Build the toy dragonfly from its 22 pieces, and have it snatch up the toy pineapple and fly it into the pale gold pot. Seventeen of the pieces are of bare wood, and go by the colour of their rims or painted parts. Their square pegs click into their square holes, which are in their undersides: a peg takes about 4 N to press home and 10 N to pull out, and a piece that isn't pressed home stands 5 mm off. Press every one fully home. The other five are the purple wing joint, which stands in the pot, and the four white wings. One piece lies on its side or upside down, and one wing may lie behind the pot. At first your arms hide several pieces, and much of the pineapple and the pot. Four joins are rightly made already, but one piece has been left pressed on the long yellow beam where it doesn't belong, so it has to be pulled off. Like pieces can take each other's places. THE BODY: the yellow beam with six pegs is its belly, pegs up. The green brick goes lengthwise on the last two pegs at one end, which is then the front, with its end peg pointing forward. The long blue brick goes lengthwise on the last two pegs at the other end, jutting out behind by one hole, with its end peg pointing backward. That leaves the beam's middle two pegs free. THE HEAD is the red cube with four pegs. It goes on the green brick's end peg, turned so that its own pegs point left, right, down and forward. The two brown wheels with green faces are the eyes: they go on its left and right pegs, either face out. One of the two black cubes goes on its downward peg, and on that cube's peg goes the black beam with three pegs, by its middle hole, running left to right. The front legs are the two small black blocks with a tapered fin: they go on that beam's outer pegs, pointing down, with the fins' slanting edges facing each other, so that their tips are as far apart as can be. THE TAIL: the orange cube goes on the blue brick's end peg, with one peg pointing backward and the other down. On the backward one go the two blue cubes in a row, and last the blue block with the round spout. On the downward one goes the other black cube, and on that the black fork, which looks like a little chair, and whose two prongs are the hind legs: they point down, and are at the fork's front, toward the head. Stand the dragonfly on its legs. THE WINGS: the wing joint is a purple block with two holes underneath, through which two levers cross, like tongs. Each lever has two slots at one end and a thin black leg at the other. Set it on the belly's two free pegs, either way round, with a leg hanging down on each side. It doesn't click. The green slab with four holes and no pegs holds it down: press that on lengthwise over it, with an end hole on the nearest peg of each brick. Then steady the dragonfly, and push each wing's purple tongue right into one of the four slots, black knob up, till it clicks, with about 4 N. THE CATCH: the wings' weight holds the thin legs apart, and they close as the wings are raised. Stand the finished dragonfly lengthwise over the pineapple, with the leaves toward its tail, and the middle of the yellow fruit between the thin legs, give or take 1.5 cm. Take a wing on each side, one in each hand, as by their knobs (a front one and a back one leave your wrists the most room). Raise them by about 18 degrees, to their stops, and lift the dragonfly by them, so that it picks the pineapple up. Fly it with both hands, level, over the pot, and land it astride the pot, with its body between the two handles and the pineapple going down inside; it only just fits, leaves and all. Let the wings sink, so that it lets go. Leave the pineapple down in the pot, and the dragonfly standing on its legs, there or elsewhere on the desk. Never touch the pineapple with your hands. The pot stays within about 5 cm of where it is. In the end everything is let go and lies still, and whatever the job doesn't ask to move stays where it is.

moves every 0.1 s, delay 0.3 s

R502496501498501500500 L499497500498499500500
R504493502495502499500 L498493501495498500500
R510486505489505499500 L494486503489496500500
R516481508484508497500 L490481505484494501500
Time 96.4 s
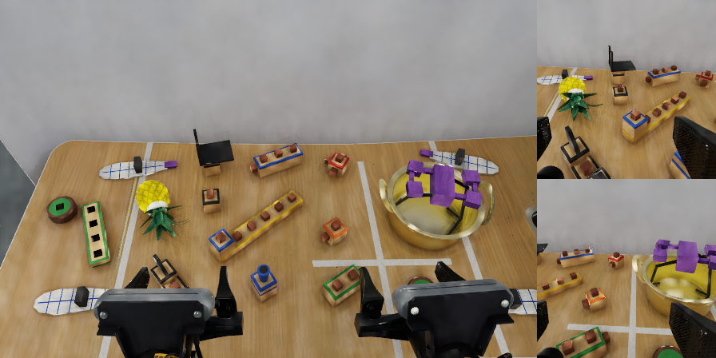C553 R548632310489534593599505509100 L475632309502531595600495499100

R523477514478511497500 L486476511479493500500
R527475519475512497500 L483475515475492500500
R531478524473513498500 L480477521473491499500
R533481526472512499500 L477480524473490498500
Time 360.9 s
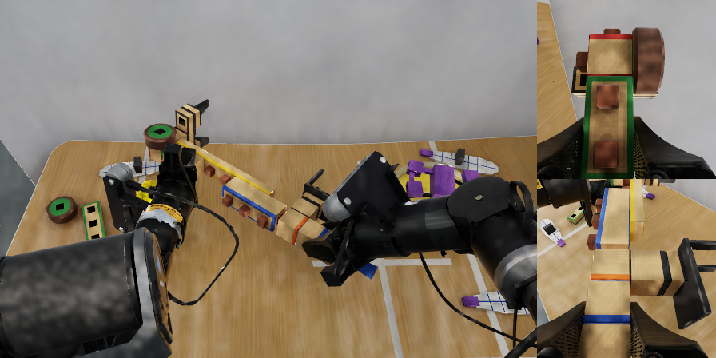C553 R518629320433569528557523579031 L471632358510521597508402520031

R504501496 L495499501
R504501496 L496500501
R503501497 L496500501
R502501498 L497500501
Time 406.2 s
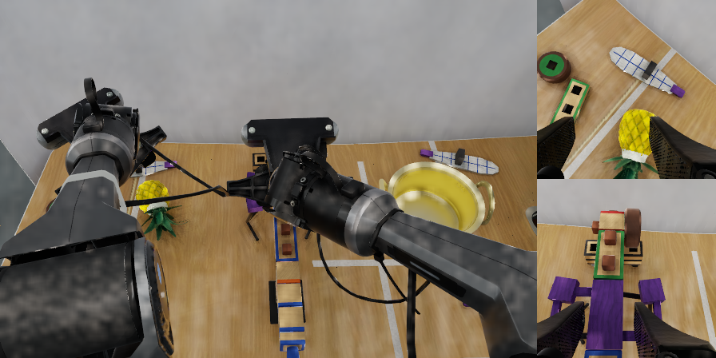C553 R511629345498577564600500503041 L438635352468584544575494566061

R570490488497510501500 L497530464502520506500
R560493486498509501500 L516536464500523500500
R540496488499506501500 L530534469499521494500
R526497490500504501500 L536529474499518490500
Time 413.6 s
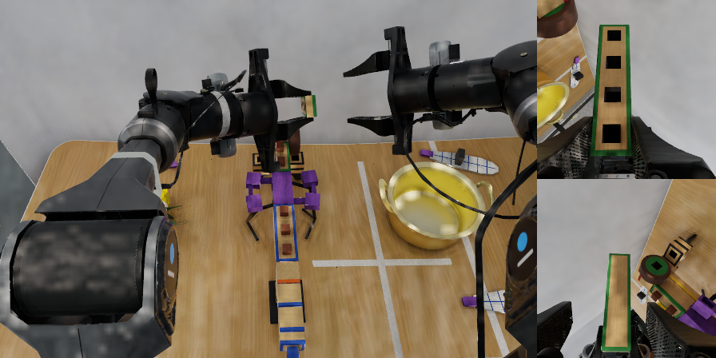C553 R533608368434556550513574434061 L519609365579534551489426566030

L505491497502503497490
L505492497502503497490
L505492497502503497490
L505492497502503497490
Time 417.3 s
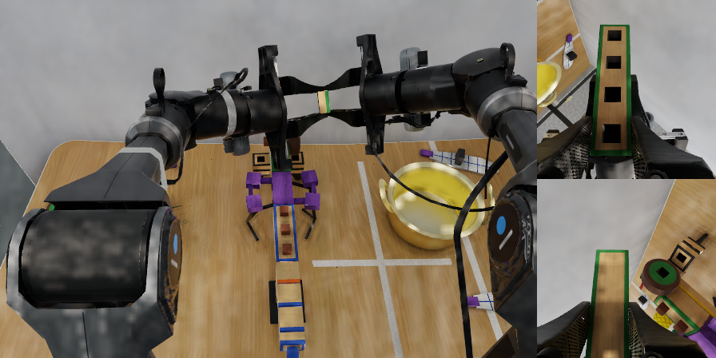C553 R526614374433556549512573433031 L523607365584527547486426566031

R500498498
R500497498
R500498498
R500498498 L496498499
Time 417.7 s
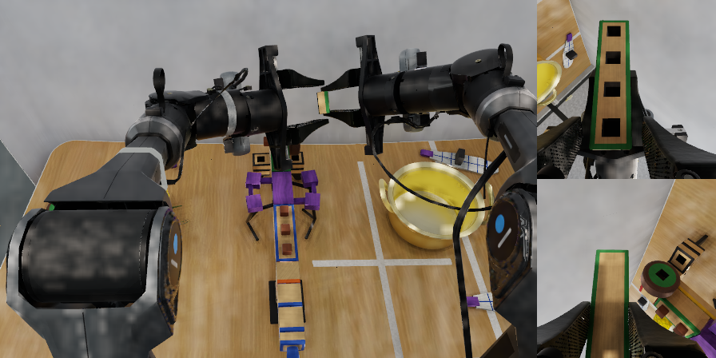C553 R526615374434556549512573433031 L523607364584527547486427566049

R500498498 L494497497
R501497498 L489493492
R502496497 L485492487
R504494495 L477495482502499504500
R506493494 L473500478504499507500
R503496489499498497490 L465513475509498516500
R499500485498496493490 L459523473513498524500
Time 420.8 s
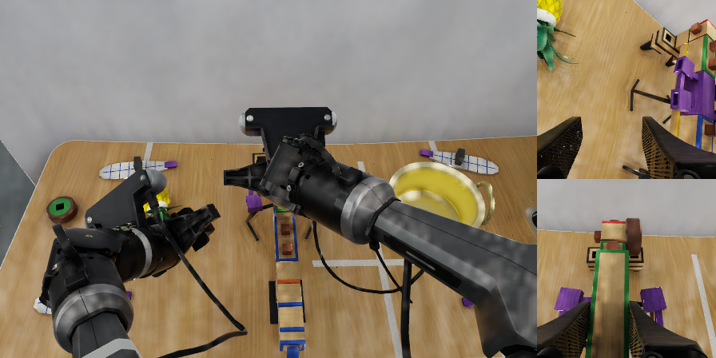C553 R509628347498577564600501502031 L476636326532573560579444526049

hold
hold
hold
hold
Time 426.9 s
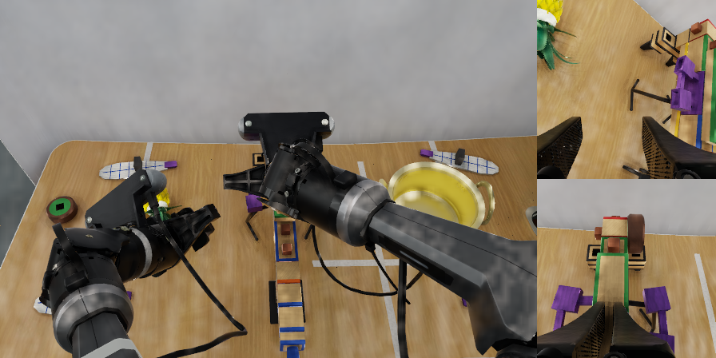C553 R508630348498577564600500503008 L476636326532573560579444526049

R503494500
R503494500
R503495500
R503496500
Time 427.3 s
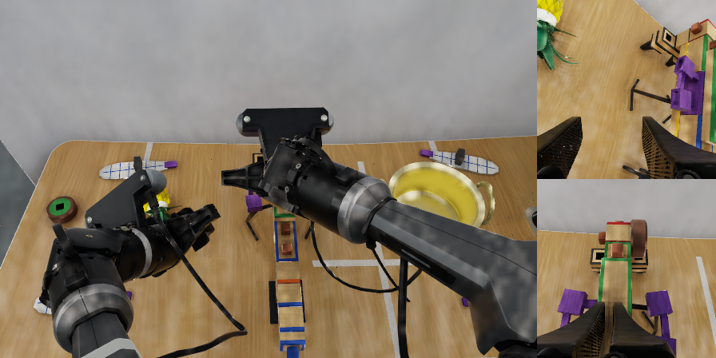C553 R508628348497577564600501504008 L476636326532573560579444526049

R502498500
hold
hold
hold
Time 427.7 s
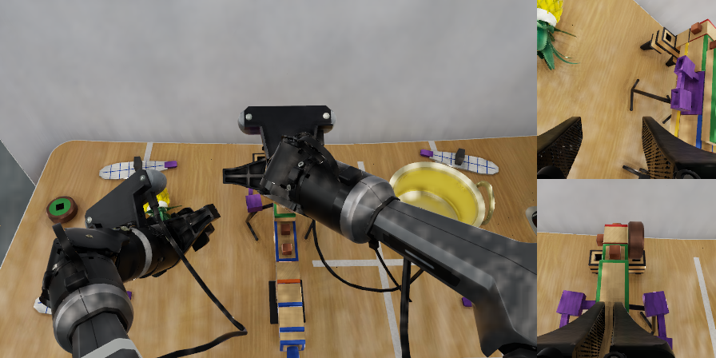C553 R508627348497577564600501503008 L476636326532573560579444526049

hold
R500501500
R500501500500500500520
R500501500500500500520
R500501500500500500510
hold
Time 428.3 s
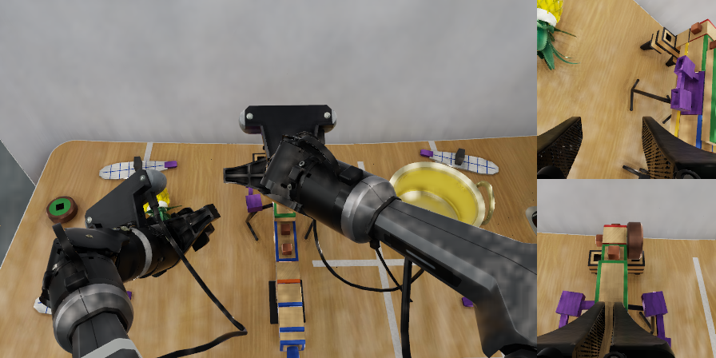C553 R508627348497577564600501503013 L476636326532573560579444526049

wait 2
R500498498 L492505500498498502500
R500495496 L484509500496495504500
R500489490 L466517498493491510533
R500484485 L451523497490487515533
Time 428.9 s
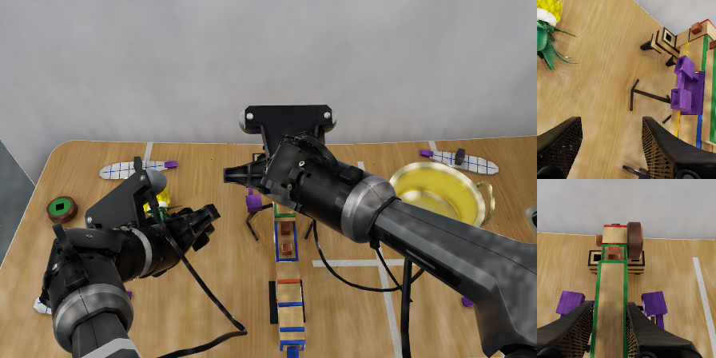C553 R508627348497577564600501503027 L476636326532574560579444526049

R502482484497503502500 L432526495489484521519
R505481486495506504500 L420525494489482525500
R508489493490513508540 L412520495491482528500
R512495498486518511540 L408514495492484531500
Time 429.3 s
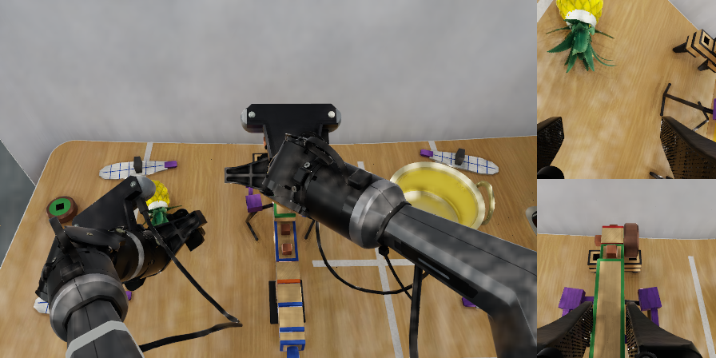C553 R509624346498576564600502502027 L466643324519582554581456538080

R513504507482524516539 L407507499496487532500
R511513512479528520520 L407501503499491534500
R507517517478530523508 L413495513504497533500
R504518520478531525500 L419491522508501532500
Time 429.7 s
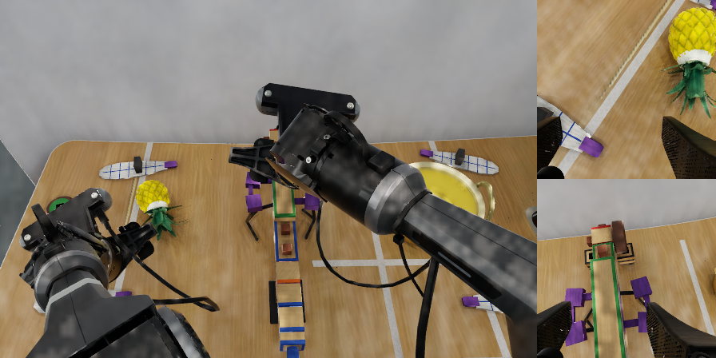C553 R512619344499582557598512485068 L439652322484588544581486557081

R502516524479530527500 L435490533514508528500
R501515527480530529500 L449490543519515523500
R502512531481530530500 L476496551523522513500
R503509534482530530500 L494501553525525505500
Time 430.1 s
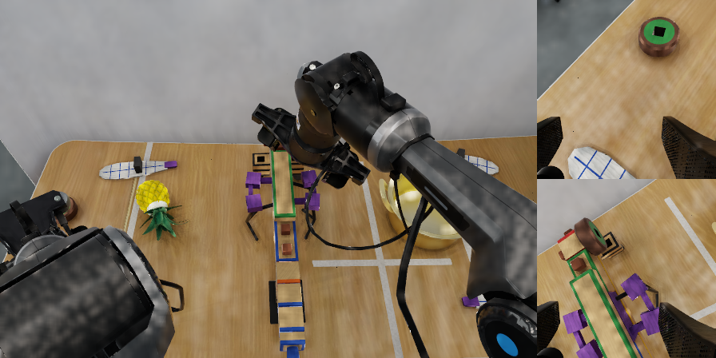C553 R516622350493592539581528449082 L413654325453577543578513561081

R505509535483529530500 L510504544523523497500
R506510535483528531500 L518505536520520493500
R505513529484524528500 L515501524514513494500
R504514523484521524500 L510498516509508496500
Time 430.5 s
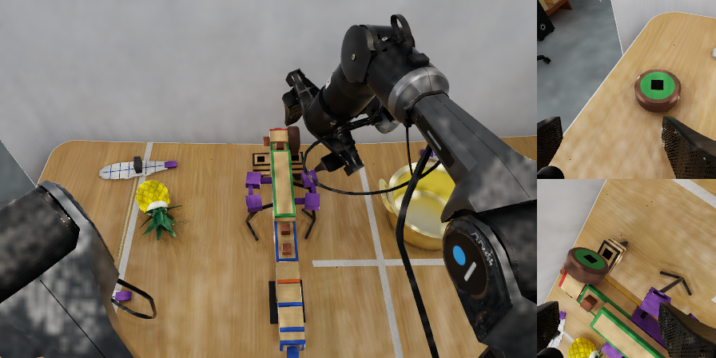C553 R518626362474593527546537419082 L405656339457559569589513545081

R500513514487514517500 L503495508505503498500
R498511507490509512500 L499494505504501500500
R496506502494505507500 L497494503
R496503500497502504500 L496493503
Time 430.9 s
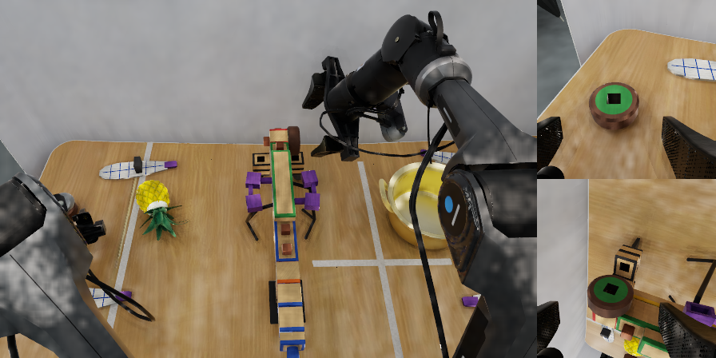C553 R521629372455586524511531406082 L410659347472552581595500532081

R496502499498501502500 L496493502
R497503499 L496494502
R497503499 L497494502
R497503499 L498496502
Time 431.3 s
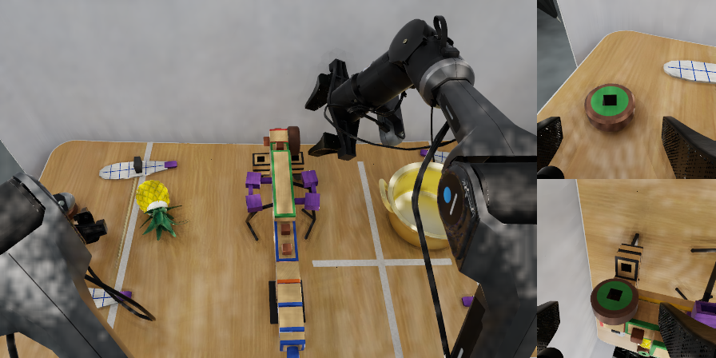C553 R521631373451584522503527404082 L411659347473551582595499531081

R498503499 L498497501
R498503499 L499498500
R499502499
R499502499
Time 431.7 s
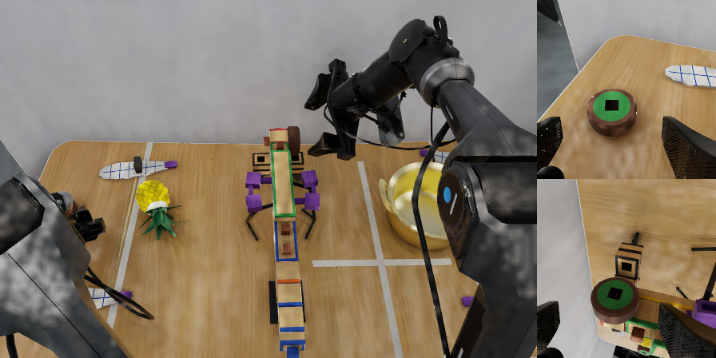C553 R521631373450584522502527404082 L410658348473550583595499531081

hold
hold
hold
hold
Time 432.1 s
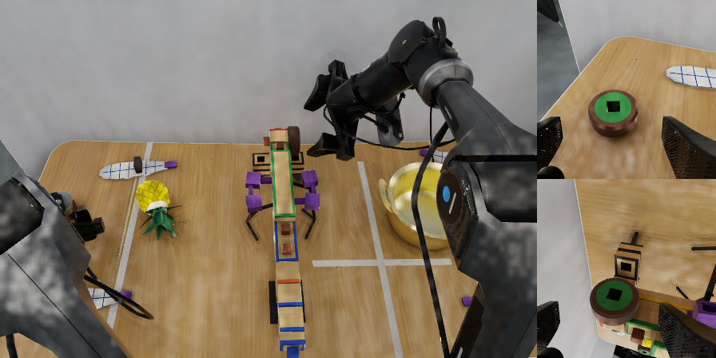C553 R521631373450584521502526403082 L410658348473549583595500532081

R496505500500499501494 L498503504499500500494
R492510501500498501494 L496506508499501500494
R489516503 L494510515
R486519505 L494515519
R487518508 L495517519
R489516509 L495517517
R492512508 L496514512
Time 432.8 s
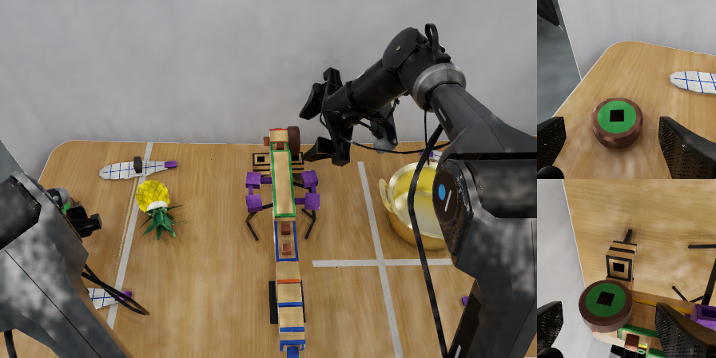C553 R518635372448584518503523403076 L408658351473548583595500531076

R494509507 L496512508
R497505506 L498510504
R499502505 L499508502
R500500505 L500507501
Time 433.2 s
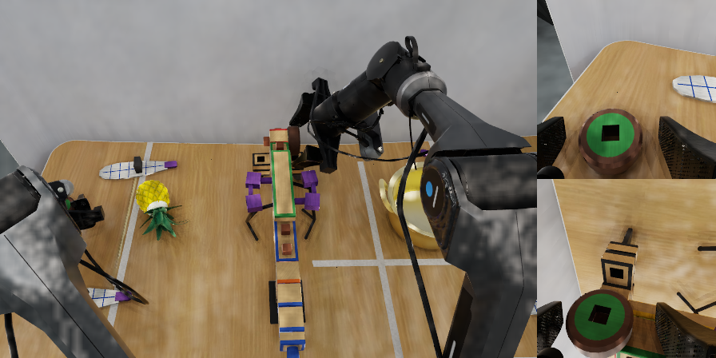C553 R515641373448584518503523403076 L407661356474548583595500530076

R500499504 L500507500
R500499504 L501507500
R500499504 L501507500
R500499504502500500463 L501505500498500499463
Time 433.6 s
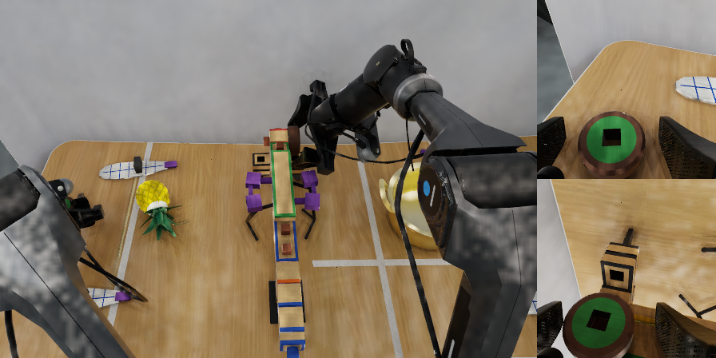C553 R514642374448584518503523403076 L406662357473548583595500530076

R500499502501500500463 L500503500499500499463
R500499501500500500477 L500502500500500499477
R500500500500499500488 L500501500500500500489
R500500499500499500488 L501501500500500500489
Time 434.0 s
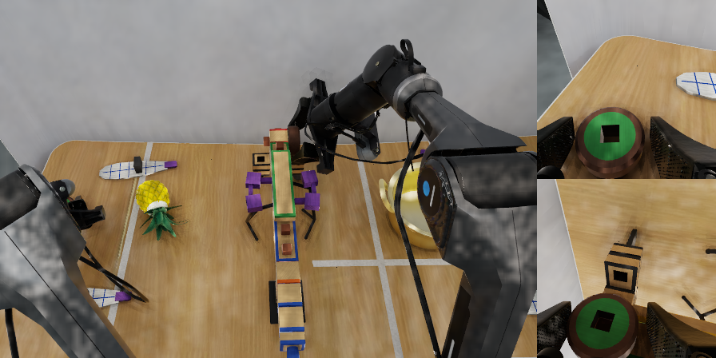C553 R514642375448583520503525403057 L406663357474550583595500531056

R500500500500500500488 L501501500500500500489
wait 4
L500497500
L499493500
L500487500
L500481500
L495476503500497499490
L491472507500493499490
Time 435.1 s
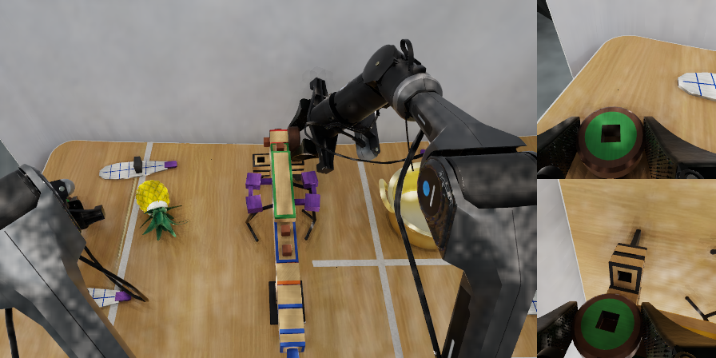C553 R514642375448583520503525403051 L406663357473550582595499531051

L483473513499484495490
L478474517498477491490
L483478521499470483490
L490481523500466477490
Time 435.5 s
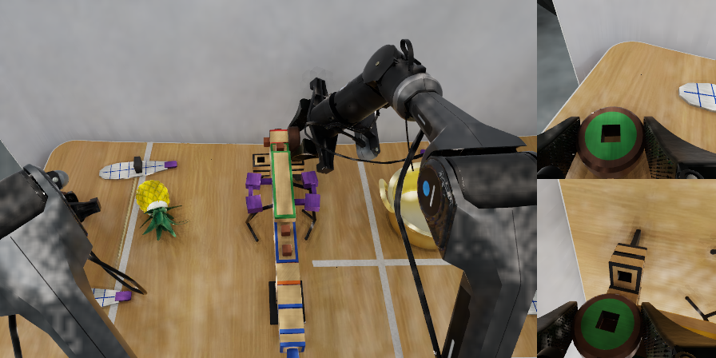C553 R514642375448583520503525403051 L405659358471553580593498536051

L510484524500466471490
L526485525501469467490
L545486525501474464490
L558485526501478463490
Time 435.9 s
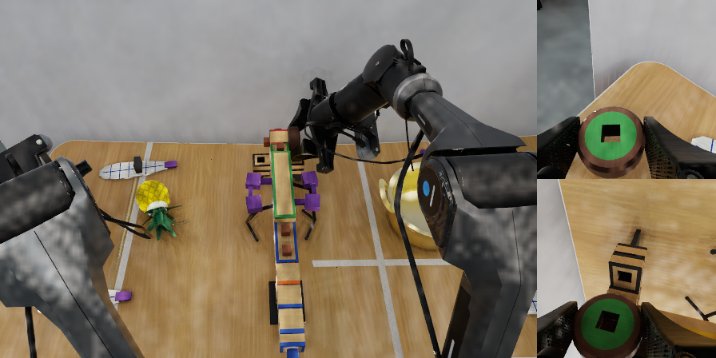C553 R514642375448583520503525403051 L401655366458562566576484563051

L571482525500483462490
L577478523500486462490
L583474520498491464490
L585471517498494464490
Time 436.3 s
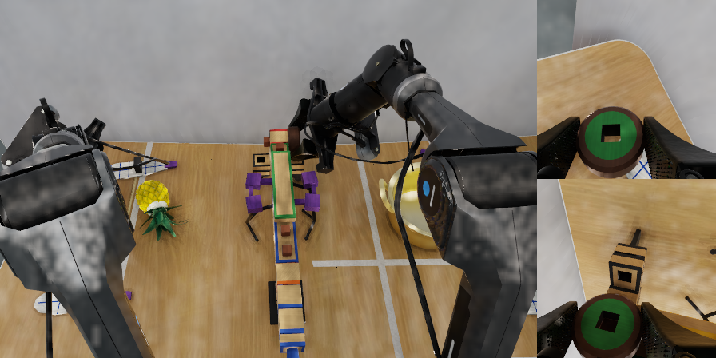C553 R514642375448583520503525403051 L416654374469579553543462582051

L585467513497497467490
L584463509497500468490
L583464502495502470490
L582466497494504471490
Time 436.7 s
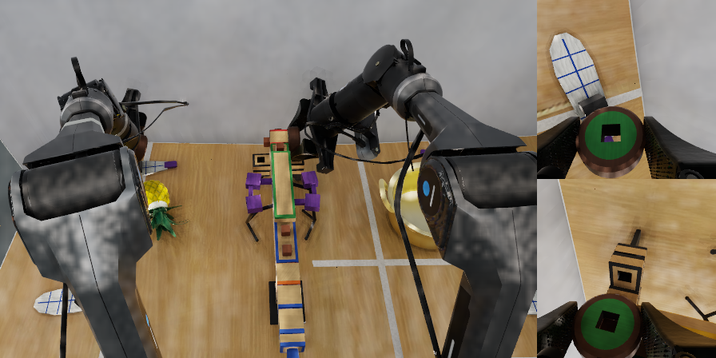C553 R514642375448583520503525403051 L443649381497588548515453587051

L579476488490504473490
L574485481487504475490
L562495477486503481490
L550502477487502486490
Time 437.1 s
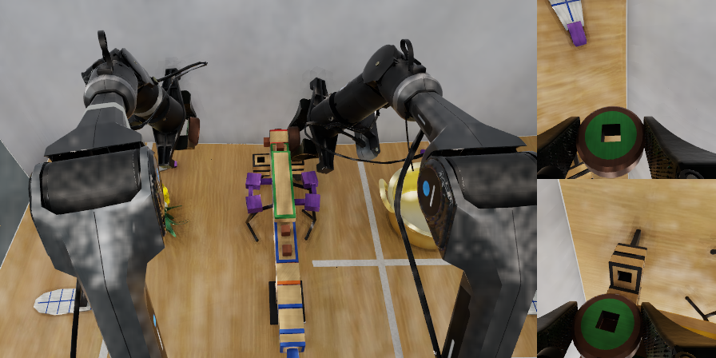C553 R514642375448583520503525403051 L470641382528587541502457590051

L534504483490501491490
L523503488493500495490
L514500493496500497490
L510498495
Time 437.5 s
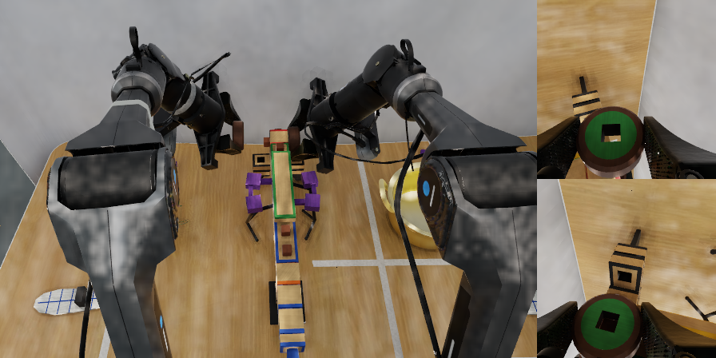C553 R514642375448583520503525403051 L490640377546584528497470595051

L506498496
L504498496
L502498496
L502498497
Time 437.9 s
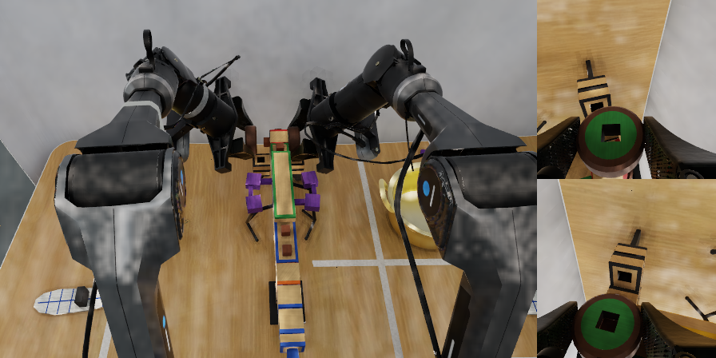C553 R514642375448583520503525403051 L495641375549584525496473596051

L501497497
L501497497
L501497497
L501497498
L501497498
L500497499
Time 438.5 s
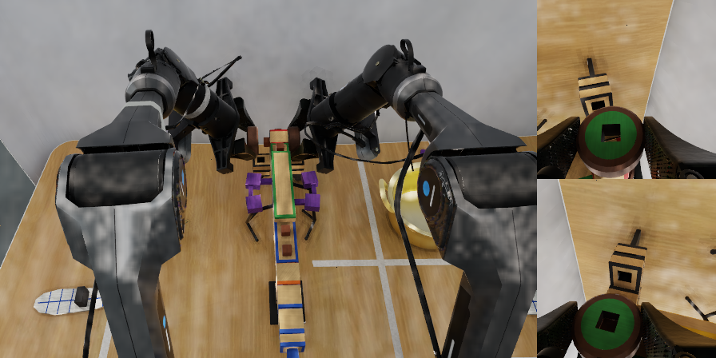C553 R514642375448583520503525403051 L495641375549584525496474596051

L500497500
L500497500
L500498500
hold
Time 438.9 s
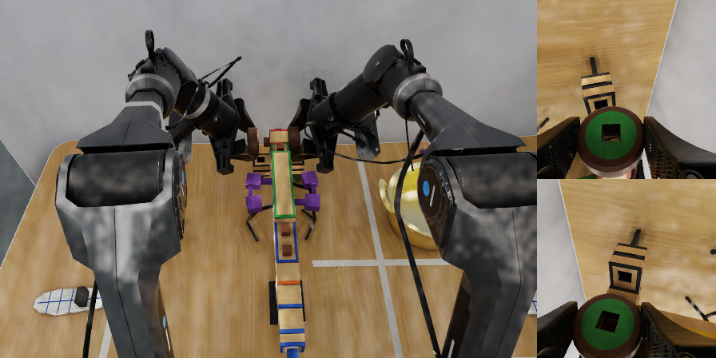C553 R514642375448583520503525403051 L495641375549584524496475597051

hold
hold
hold
L501500499
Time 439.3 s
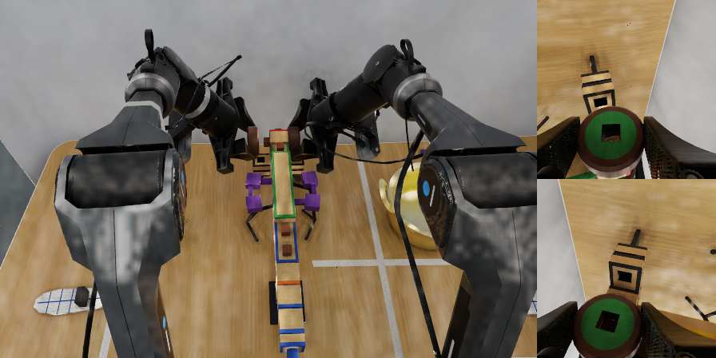C553 R514642375448583520503525403051 L495641374549584524496475597051

L502500498
L502500498
L502500499
L502500500
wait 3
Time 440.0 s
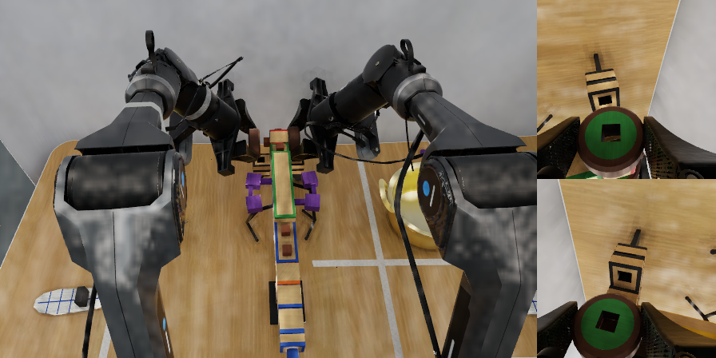C553 R514642375448583520503525403051 L496641373549584523496475597051

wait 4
L500500502
L500500502
hold
L500499502
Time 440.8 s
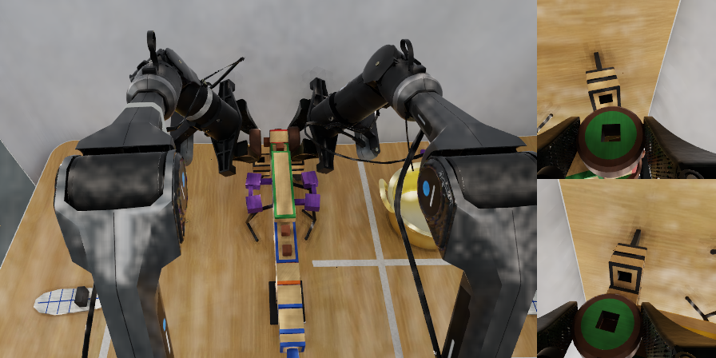C553 R514642375448583520503525403051 L496641373549584523496475597051

L499499502
L499500502
hold
hold
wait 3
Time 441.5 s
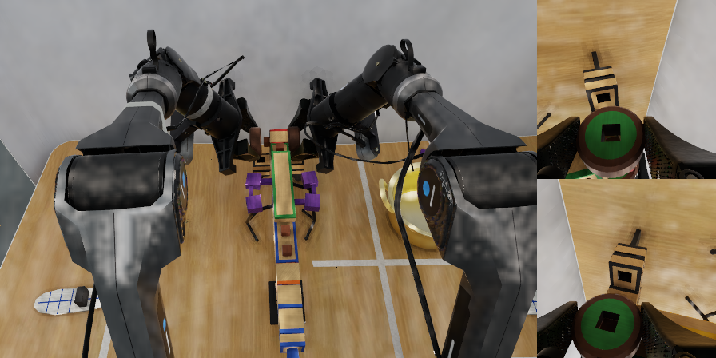C553 R514642375448583520503525403051 L496640374549584524496475597051

hold
L500502500
L500503499
L500503499
L500502499
L500502499
L500503499
L500502499
L500502499
L500502499
L500502499
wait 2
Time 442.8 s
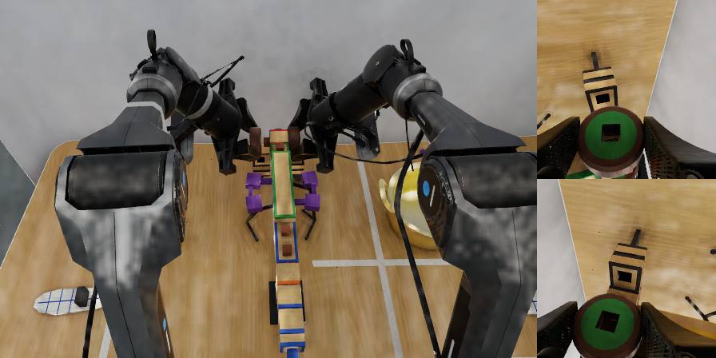C553 R514642375448583520503525403051 L496640374549584524496475597051

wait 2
L501499500
hold
L503499501
L504499501
L505499501
L506499501
L506498501
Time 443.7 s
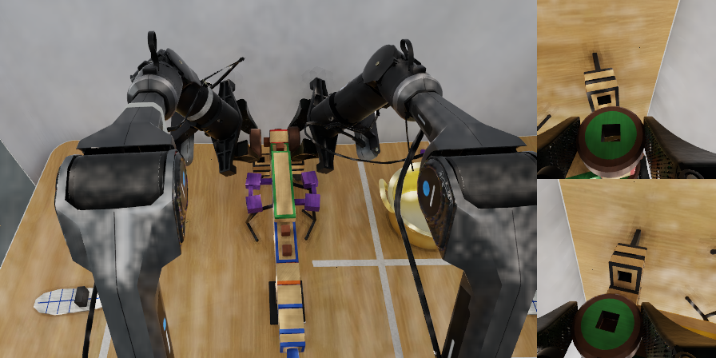C553 R514642375448583520503525403051 L497641374549584524496475597051

L506499500
L505498500
L505499499
L505498499
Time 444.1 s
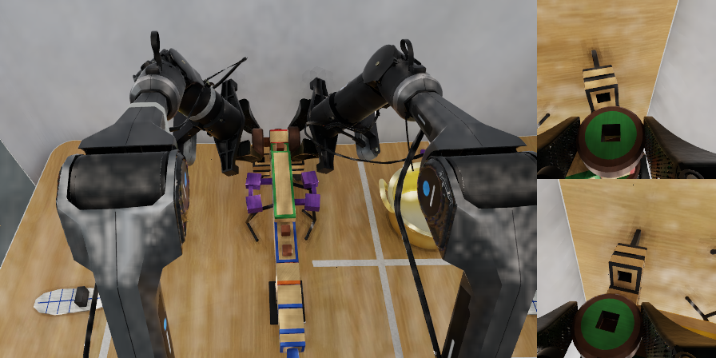C553 R514642375448583520503525403051 L497641374549584524496475597051

L505498499
L505498499
L505498499
L505498499
L504498499
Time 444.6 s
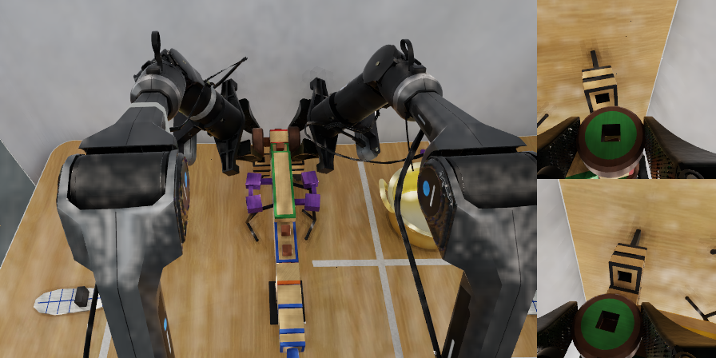C553 R514642375448583520503525403051 L497641374549584524495475597051

L504498500
L503498499
L503498499
L503498499
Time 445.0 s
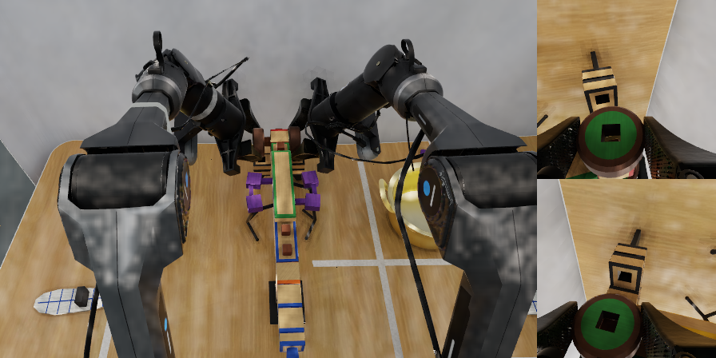C553 R514642375448583520502525403051 L498641374548584525495474597051

L503498499
L503499499
L502499499
L502499499
L502499499
L502499500
L502499499
L502499499
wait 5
L497500500
L493500500
L492499499
L491499499
L491499500
L491499501
L491500501
L491500502
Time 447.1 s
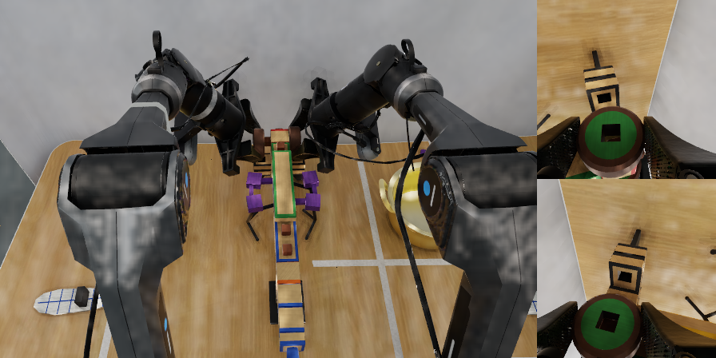C553 R514642375449583520502525403051 L498641374549584524496475597051

L491500502
L491500502
L491500502
L493500502
L494500503
L494501503
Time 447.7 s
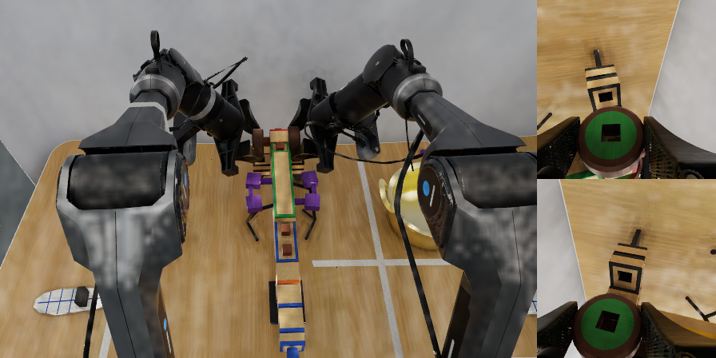C553 R514642375449583520503526403051 L497641373550584523496475597051

L494501502
L495501502
L496501502
L497501501
